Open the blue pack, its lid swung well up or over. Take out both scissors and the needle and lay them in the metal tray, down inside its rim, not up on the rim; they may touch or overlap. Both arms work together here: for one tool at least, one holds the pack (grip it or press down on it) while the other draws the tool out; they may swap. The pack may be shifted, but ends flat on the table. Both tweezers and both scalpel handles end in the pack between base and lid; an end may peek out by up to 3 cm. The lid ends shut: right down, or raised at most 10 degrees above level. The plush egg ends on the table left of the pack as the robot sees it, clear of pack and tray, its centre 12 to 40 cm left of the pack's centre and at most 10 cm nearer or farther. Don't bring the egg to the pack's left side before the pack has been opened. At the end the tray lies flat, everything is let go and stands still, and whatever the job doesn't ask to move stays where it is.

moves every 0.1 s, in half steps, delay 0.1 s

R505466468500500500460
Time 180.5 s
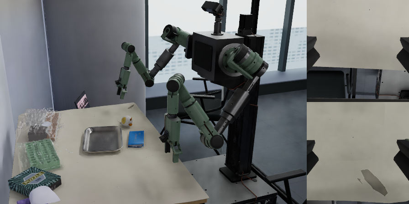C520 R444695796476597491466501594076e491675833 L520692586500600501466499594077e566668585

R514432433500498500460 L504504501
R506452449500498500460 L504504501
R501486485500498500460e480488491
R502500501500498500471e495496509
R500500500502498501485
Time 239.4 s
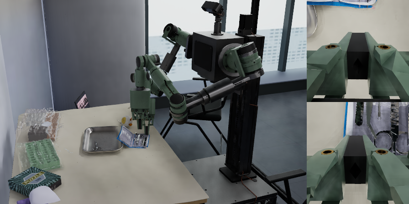C520 R491713697500586448400500500000e509683802 L483682651499600500600501500000e526628593

hold
L501512504500500500514
L501522509500500500510
L502526511500500500509
L500526511
L500526511
L500526511
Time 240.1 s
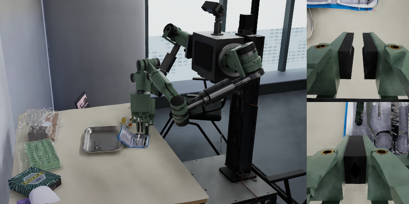C520 R491713697500586448400500500000e509683802 L483688652499600500600501500009e526630594

L501520509
L501520509
L500524511
L500528511
L500528513
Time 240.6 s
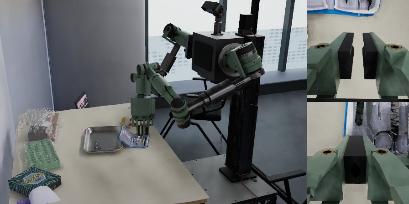C520 R491713697500586448400500500000e509683802 L483695655499600500600501500009e527633596

L500526513
L500526511
L501520509
L501518509
L499520508
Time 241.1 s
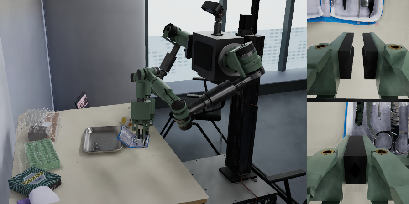C520 R491713697500586448400500500000e509683802 L483701658499600500600501500009e528636598

L501522509
L501520509
L500516506
L500514506
L500514506
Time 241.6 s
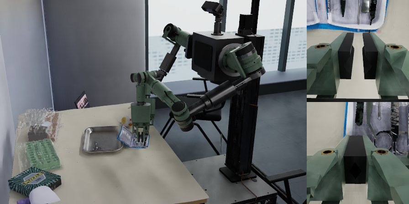C520 R491713697500586448400500500000e509683802 L483705660499600500600501500009e529638599

L500512506
L501512504
L501510504
L501508504
L499506504
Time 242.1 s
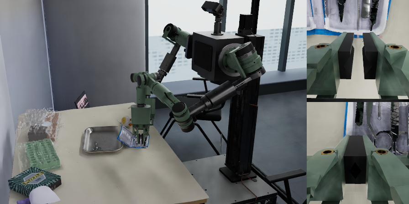C520 R491713697500586448400500500000e509683802 L483708661499600500600501500009e529640600

L499508502
L500508500
L500506500
L500506500
L500506500
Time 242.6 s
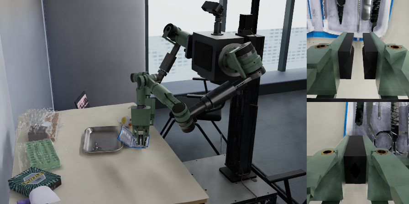C520 R491713697500586448400500500000e509683802 L483710661499600500600501500009e530640601

L500504500
L500504500
L500506500
L500506500
hold
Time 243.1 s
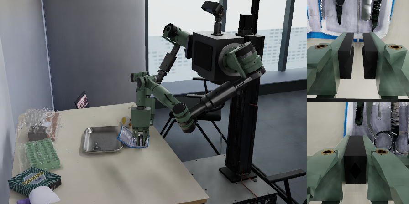C520 R491713697500586448400500500000e509683802 L483711661499600500600501500009e530641601

L500502500
L500504500
L498506499
L500506500
L500504500
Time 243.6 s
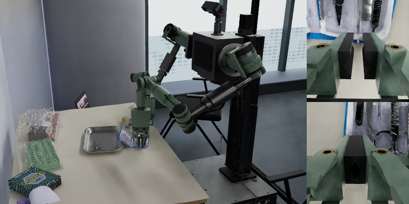C520 R491713697500586448400500500000e509683802 L483712661499600500600501500009e530641601

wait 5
L499502502
L499502504
L499500504
L498500506
L500502506
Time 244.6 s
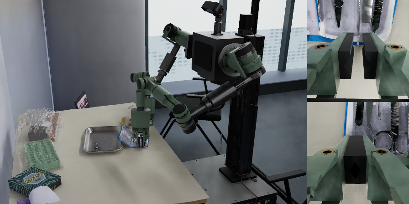C520 R491713697500586448400500500000e509683802 L483713662499600500600501500009e530642601

L501502504
L499502502
L500504500
L500504500
L500504500
L500504500
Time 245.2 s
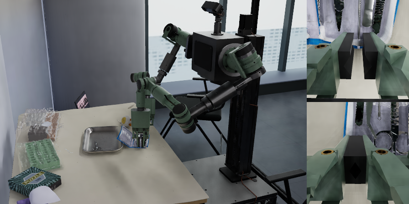C520 R491713697500586448400500500000e509683802 L483714662499600500600501500009e530642602

L500504500
L498504499
L500506500
L500500500
L500500500
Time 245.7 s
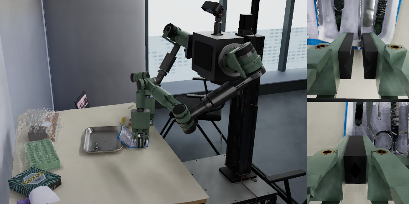C520 R491713697500586448400500500000e509683802 L483715662499600500600501500009e530642602

hold
hold
L500500500500500500495
L500500500500500500495
L500500500500500500495
hold
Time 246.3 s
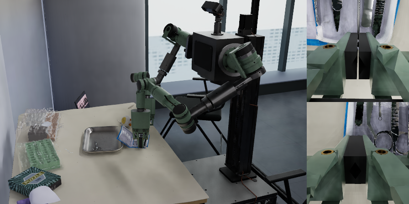C520 R491713697500586448400500500000e509683802 L483715662499600500600501500001e530642601

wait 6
L499492496
L501484492
L499472478
L500462466
L499438457
L500420453
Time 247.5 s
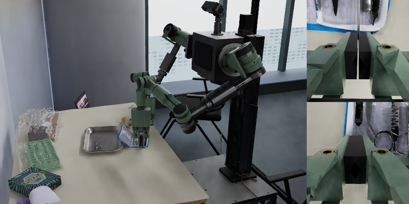C520 R491713697500586448400500500000e509683802 L484707656500600500600500500001e530639598

L497428467
L496442482
L498424493
L498402499
L497438501
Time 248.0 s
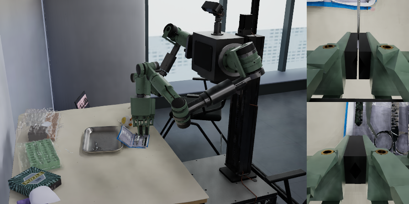C520 R491713697500586448400500500000e509683802 L484686652500600500600500500001e527631594

L498482499
hold
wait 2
L497502503e499498504
L483506511501498498500e493496512
L467512520503498497500e487494523
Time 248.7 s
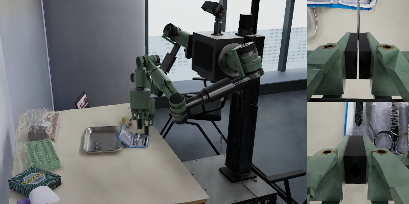C520 R491713697500586448400500500000e509683802 L482684652500600500600500501001e524627595

L454518528505498498500e485492531
L439522533504496499500e481488540
L428526533504494499500e478484548
L423528531504494501500e478482554
L418528526503494503500e479480556
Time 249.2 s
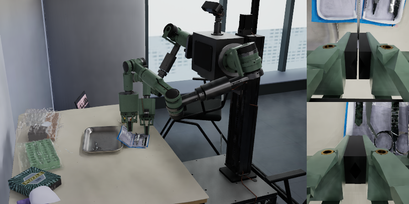C520 R491713697500586448400500500000e509683802 L466690659501600505600499504001e520624605

L415528518501494504500e481478559
L416524508500494506500e483478560
L423522502499494508500e486480557
L430520494497494508500e489480553
L438514488495496507500e490480550
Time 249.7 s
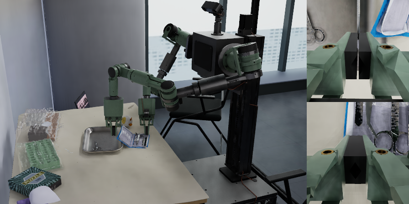C520 R491713697500586448400500500000e509683802 L445698661495600504599504510001e516619619

L449508488495496507500e494482540
L464504489498496506500e496488528
L479502492e499494515
L492502497e500498506
hold
